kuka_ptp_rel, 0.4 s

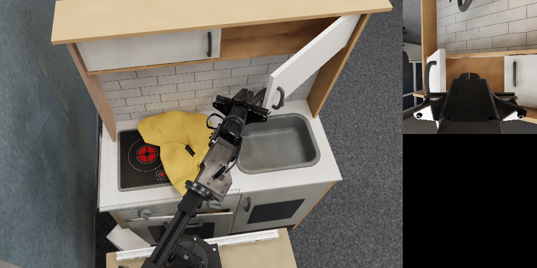R joints -40 -37 28 -160 -33 -21, 231 -156 344, 82 -45 -36, 48 87 1, 2. Camera -134 -13 859, 50 -8 -86, -16 -99 0

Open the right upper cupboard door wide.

PTP_REL {A1 -7.37, A2 1.36, A3 -0.29, A4 2.71, A5 0.38, A6 -3.59}
GRIP(1.6)
